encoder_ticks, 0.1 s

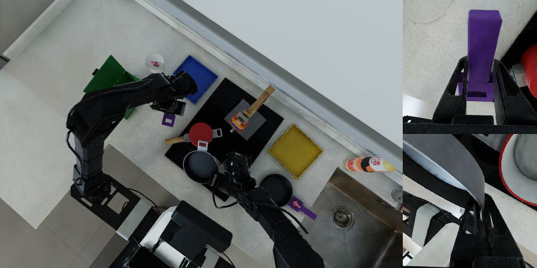R joints 50 109 -73 24 7 34, 241 -6 114, -8 44 -89, 22 -87 -45, 4. L joints -16 106 -86 50 12 -37, 355 264 120, 6 10 -99, 37 -93 -7, 22. Camera 235 47 900, 14 9 -99, 56 -83 0
2617,3290,1216,2319,2128,2437,4,1864,3257,1072,2617,2183,1629,22

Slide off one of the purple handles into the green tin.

2621,3266,1271,2234,2100,2428,0,1912,3252,1093,2613,2195,1702,0
